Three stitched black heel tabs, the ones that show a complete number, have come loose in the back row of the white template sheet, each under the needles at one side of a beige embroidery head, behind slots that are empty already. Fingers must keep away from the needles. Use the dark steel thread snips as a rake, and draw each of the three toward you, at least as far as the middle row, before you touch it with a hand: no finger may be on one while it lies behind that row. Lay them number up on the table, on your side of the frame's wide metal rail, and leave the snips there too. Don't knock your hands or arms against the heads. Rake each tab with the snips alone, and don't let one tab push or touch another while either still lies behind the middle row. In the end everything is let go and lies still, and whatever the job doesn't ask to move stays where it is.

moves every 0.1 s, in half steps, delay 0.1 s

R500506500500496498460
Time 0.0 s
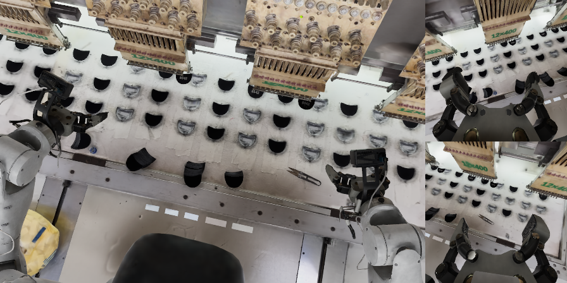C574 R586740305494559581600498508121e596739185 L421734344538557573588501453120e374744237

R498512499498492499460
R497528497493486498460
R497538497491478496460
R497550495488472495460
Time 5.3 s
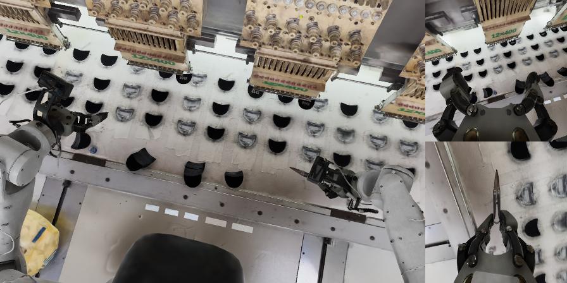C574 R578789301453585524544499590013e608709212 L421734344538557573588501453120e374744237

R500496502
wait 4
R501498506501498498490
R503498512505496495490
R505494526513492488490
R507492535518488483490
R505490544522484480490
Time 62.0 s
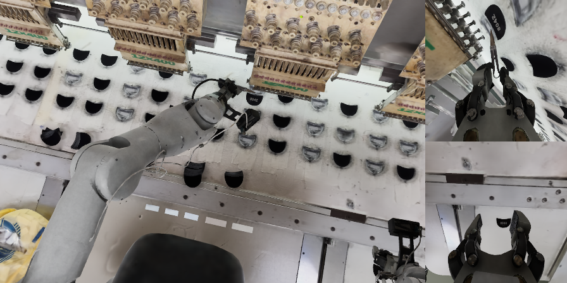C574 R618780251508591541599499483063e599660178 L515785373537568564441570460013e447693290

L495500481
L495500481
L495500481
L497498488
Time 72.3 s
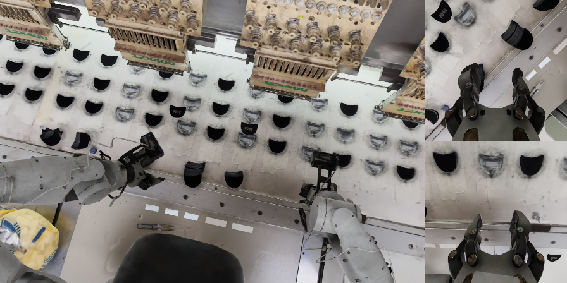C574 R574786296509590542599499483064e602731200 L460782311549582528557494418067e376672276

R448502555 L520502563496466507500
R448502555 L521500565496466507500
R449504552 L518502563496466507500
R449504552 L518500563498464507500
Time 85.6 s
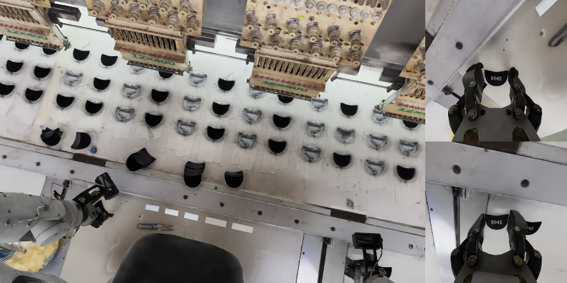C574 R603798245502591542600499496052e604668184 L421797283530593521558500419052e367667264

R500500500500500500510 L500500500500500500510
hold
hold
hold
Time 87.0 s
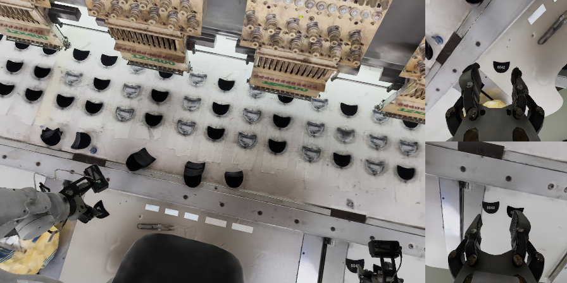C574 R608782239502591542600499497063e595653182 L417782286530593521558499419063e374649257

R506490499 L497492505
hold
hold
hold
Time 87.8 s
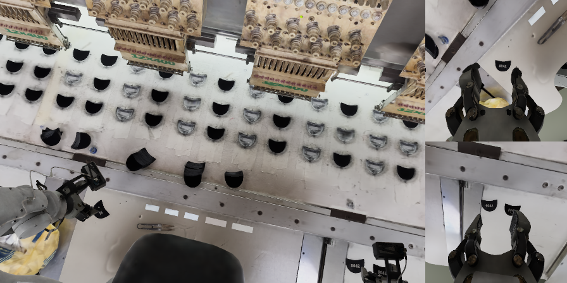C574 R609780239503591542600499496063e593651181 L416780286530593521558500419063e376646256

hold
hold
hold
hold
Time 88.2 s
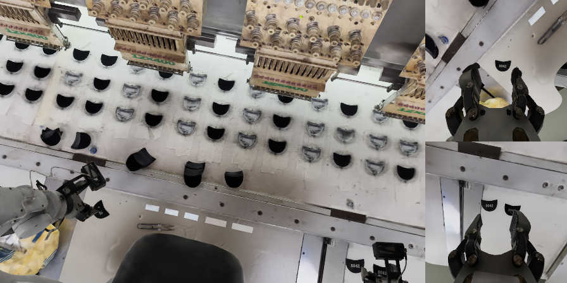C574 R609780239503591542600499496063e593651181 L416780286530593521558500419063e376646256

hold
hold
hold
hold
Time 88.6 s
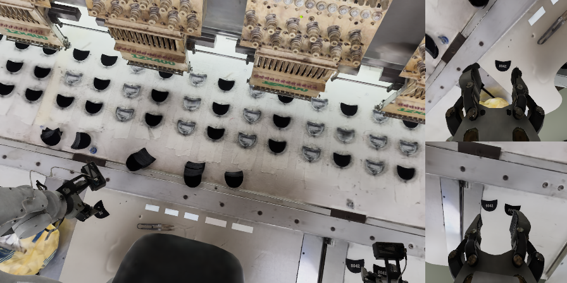C574 R609780239503591542600499496063e593651181 L416780286530593521558500419063e376646256

done
